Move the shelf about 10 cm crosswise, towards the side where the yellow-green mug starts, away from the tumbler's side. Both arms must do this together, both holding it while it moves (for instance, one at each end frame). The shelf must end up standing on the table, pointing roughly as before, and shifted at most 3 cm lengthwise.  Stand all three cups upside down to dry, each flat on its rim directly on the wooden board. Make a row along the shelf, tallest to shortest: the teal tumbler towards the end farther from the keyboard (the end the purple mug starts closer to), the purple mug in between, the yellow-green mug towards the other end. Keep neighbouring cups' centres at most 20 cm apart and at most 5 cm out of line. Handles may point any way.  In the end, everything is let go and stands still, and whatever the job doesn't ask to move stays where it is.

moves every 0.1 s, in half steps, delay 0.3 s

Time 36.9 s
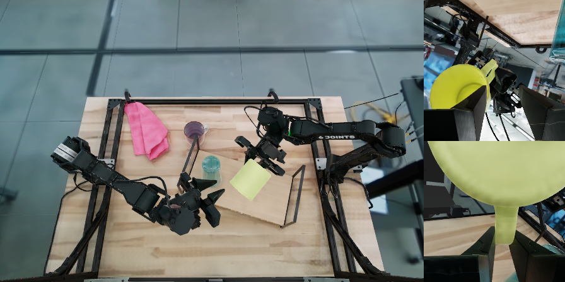C565 R526703310438519424423464553013 L507695304580536548441530575035

R533574525557496469490 L478528643463474532500
R545570530564486463490 L470534639457470528500
R552568534568478459490 L462540636453466526500
R558554535566466457490 L439552621451464530500
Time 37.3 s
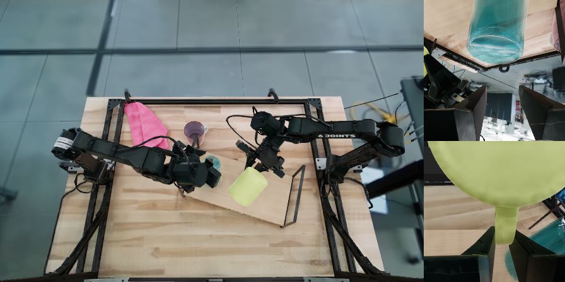C565 R530715313442548434418462544013 L500702332556566549425516564035

R556546536562458457490 L423562608449464534500
R554538534554454458490 L416572582446466536500
R550536536548452460490 L415578564444468537500
R529550523529470475490 L436566537455476528500
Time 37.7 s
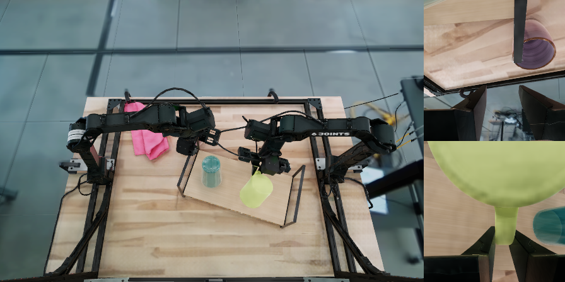C565 R540728319472586458404474511013 L491711359530589535409515539035

R510562510512486489490 L455550522467482519500
R500554502 L480522509484492509500
R500538500 L494506502494498502500
R500520500
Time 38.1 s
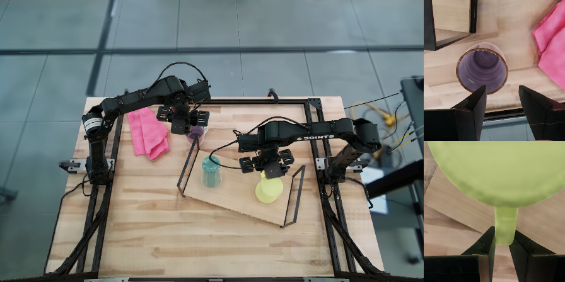C565 R548737325502598480402498480013 L476726370504600506401503515035

R500512500
R500506500
hold
hold
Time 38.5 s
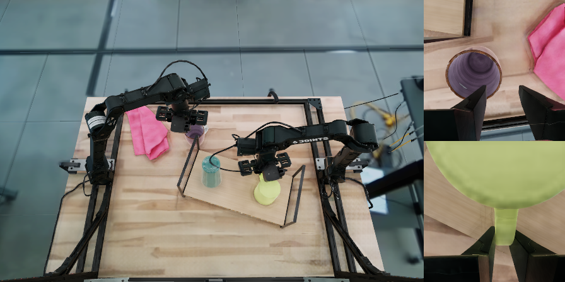C565 R548743325502598480402498480013 L474728371501600501401501513035

hold
R500502500500500498530 L500520502
R502504500500500498530 L498538502
R500496500502500500524 L498556502
R500488500502500500505 L500566502
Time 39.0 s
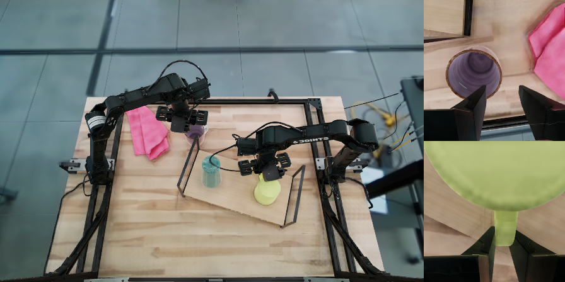C565 R548744325502598480402498480015 L474728371501600501401501513035

R500468504 L500556502
R498452508 L500542502
R498428510 L500524500
R499412512 L500516500
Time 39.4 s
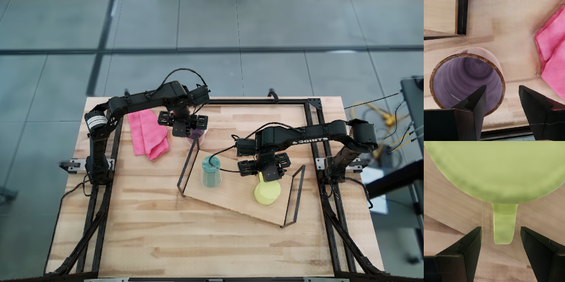C565 R548743325502598481402498480041 L474739371502600501401502513035

R500424510 L500508500500502502464
R500442508 L498504500500502502464
R500470506 L498500500500500500477
R500488502 L500500500500500500494
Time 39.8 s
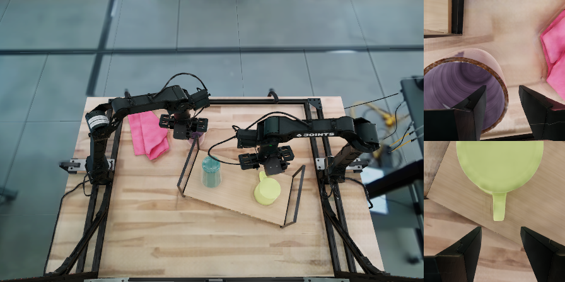C565 R548729327503598480402499480041 L474744372502600501401501514029

L500500500500500500494
L500500500500500500494
hold
hold
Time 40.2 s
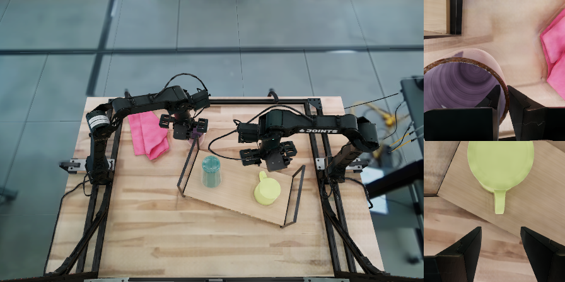C565 R548724328503598480402499480041 L474744372501600501401501514006

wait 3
R490494508497500512500 L498490502
R481488519497500524500 L498482504
R464474536496498546500 L496450510
R452462546499496562500 L493420512
R445448561505490576500 L507412518495498478494
R443442567512486580500 L521420521488496458494
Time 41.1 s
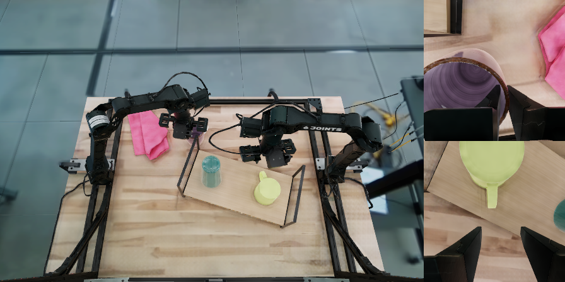C565 R545722330491597479403487480041 L474742372501600501401501514006

R451436570522484579500 L547434516481502433494
R457432568529484577500 L562440507478508417494
R469430567539484574500 L573446481474522411494
R477430567545484570500 L574444459472534413494
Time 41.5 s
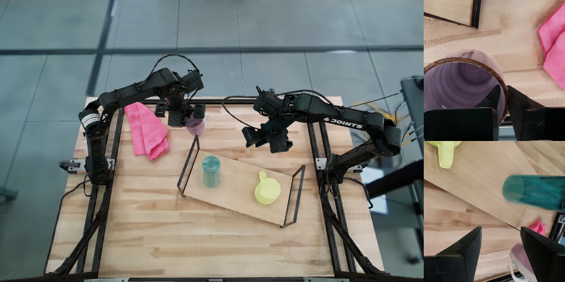C565 R534711342445581480424442472041 L475726376519598496403519512006

R487434559549488560500 L566448443474542419494
R492438550548490552500 L558448443479542423494
R498456534538492538500 L538462456487532443494
R501470526529496525500 L525470467492524460494
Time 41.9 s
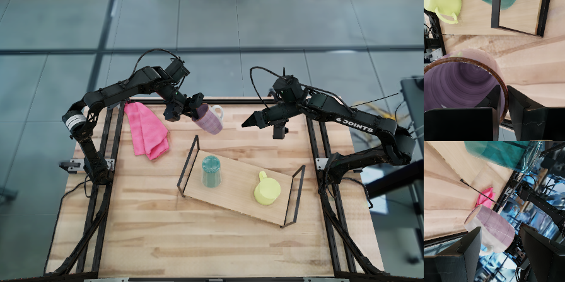C565 R528698356413549490463424447041 L490716371567569471432572516006

R502486510515498511500 L511484483495512480494
R502496502 L504492494498506494494
hold
hold
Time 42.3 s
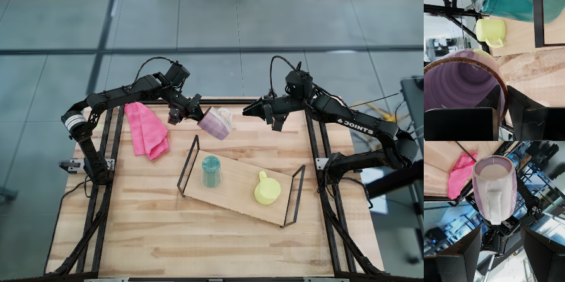C565 R527690363404529495484432428041 L497709363579539452466592519006

hold
hold
hold
hold
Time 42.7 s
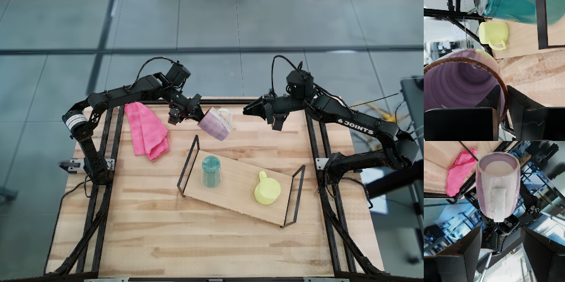C565 R528689363404528495485433428041 L497709363578538450467592519006

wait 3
R480500503
R462500508502500502500
R442502507
R432508505502500504500
R440510503
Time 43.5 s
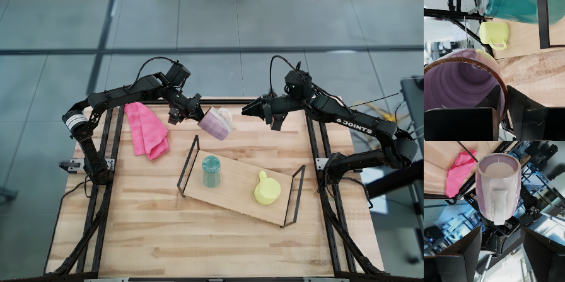C565 R525690363404528494485433428041 L497708363578538450467593519006

R456508500
R474504499
R486502499
R494500500500500500460
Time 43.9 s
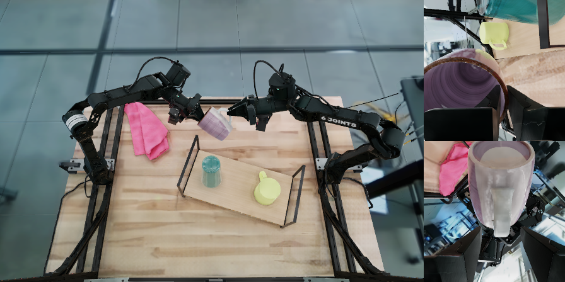C565 R514692363404526494486433427041 L497708363578538450467593519006

R498498502502500500460
R498498500502500500472
R498498500500500500485
R500498500500500500485
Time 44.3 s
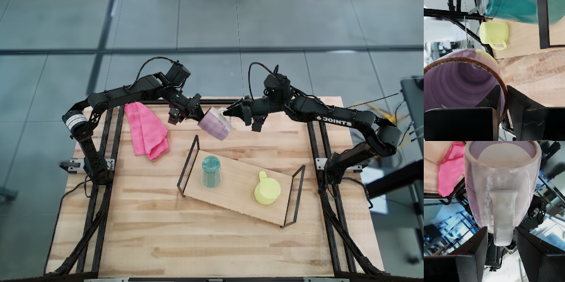C565 R511692363404527494486433427016 L497708363578538450467593519006

R500500500500500500485
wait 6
L500502500500498500530
L498500500500500498530
L500500500500500498524
L498504502500500502505
L500504502
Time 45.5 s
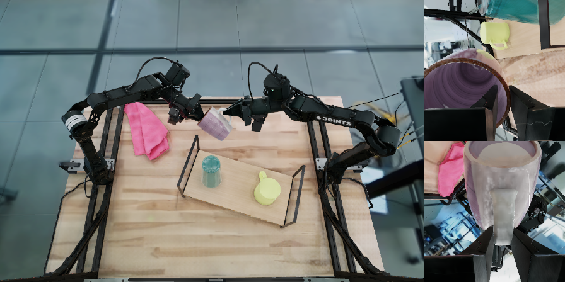C565 R511693363404528495485433427016 L497708362579537450468593519030

hold
hold
L494498502
L490496504
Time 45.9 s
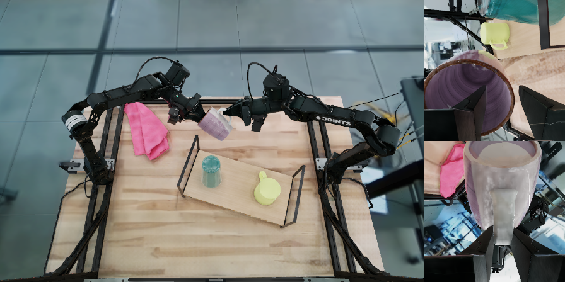C565 R511693363404528495485433427016 L497708363578537450468593519035

L475488515
L461480524
R504512494488500493490 L445474534
R508524490477500485490 L436470539
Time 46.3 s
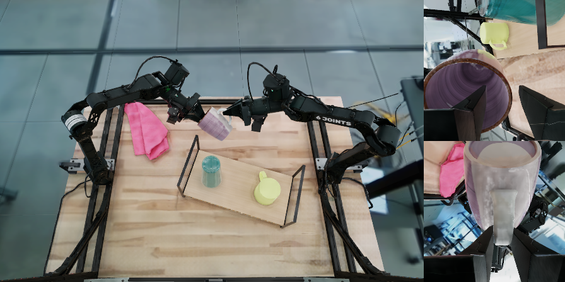C565 R511693363404528495485433427016 L496708363578538450468593519035

R517542477457502470490 L447474532
R525558469442504457490 L465484522
R538572464432510447490 L486494509
R546576462429514443490 L496498504
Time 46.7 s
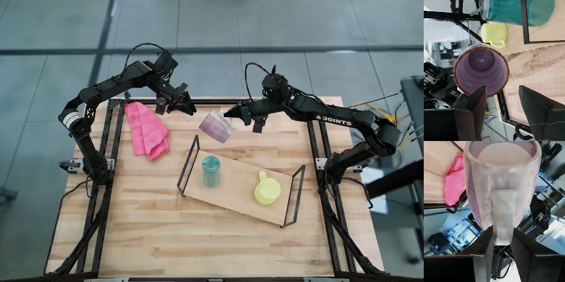C565 R512696362406534492479427435016 L485702370578538450468593519035

R554578460431518439490 L500500500
R560578459433520437490
R558572449435522437490
R553564442435522435490
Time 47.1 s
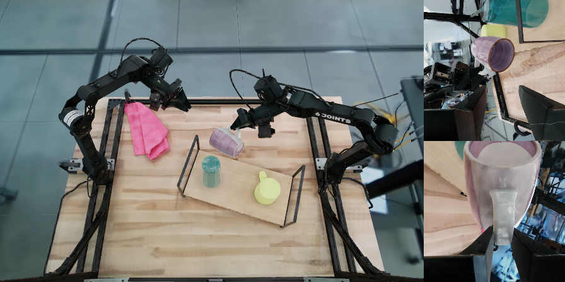C565 R520710355422559478446420474016 L482701372578538450468593519035

R533548428433516435490
R514536419429510437490
R494530418433506445490
R483530423438504449490
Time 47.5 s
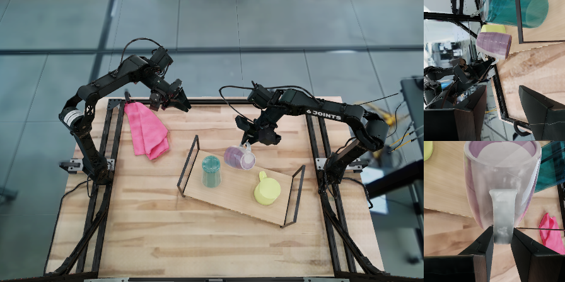C565 R531723345448574457415450515016 L482701372578538450468593519035

R484546451463502468490
R493560478483502485490
R500556494496500496490
R500544498
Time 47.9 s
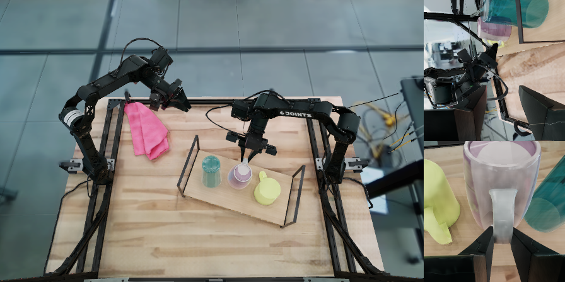C565 R530731330472565429405494532016 L482701372578538450468593519035

R500524498
R500514498
R502506498
R502504498
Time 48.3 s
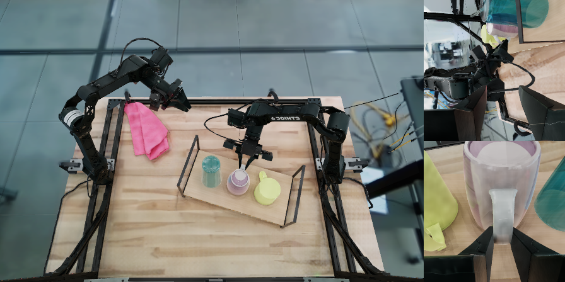C565 R529741329474563427405499532016 L482701372578537450468593519035

R502504498
hold
hold
hold
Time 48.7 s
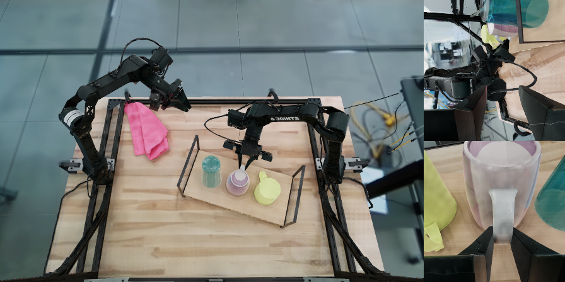C565 R529741328474562426405499533016 L482701372578537450468593519035

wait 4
R500500500500500500527 L503506484501498512519
R500500500500500500527 L507512468501498524519
R507482516500500498522 L513528437508496546512
R509462530 L514538413513494559500
R518440537502502498514 L507540396523488567500
R526428539504502498513 L499538392529482567500
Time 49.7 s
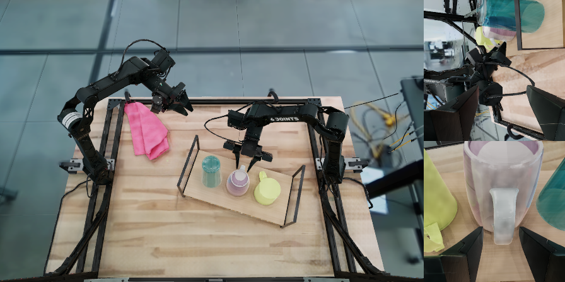C565 R529741329474563426405499532040 L483703367574547451457588520053

R544420504514504493508 L486528403536480554500
R559422469523504487500 L476518417538480544500
R575430433531506485500 L476508445531486529500
R590436416533506485500 L478504461525492517500
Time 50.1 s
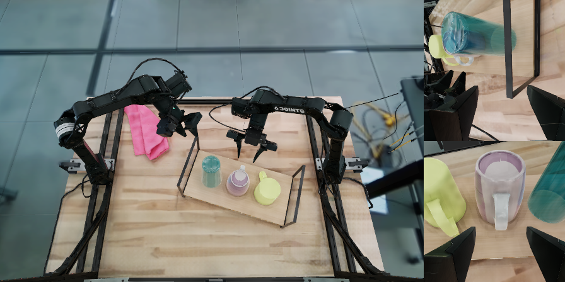C565 R534730335475565428406500533054 L484711347548581468422557527053

R598448400528500489500 L489498484512496505500
R597458396522494493500 L496500494
R598470406518492499500
R600478415514492501500
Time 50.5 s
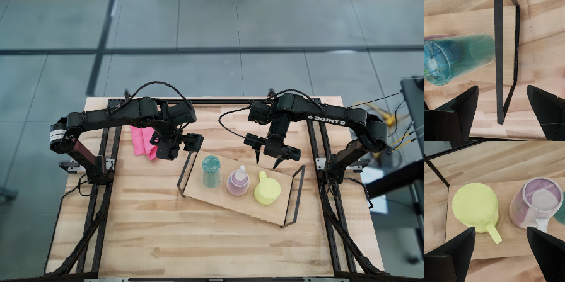C565 R549715321480580444407502536054 L479712336535593489412536529053

R578500443510494500500
R554518464510492498500
R525514485506496500500
R508502496
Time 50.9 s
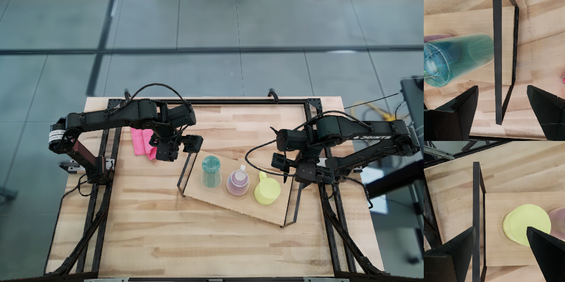C565 R569710303484587453405499531054 L479712336534593490411536529053

hold
hold
hold
R498508494 L506512500
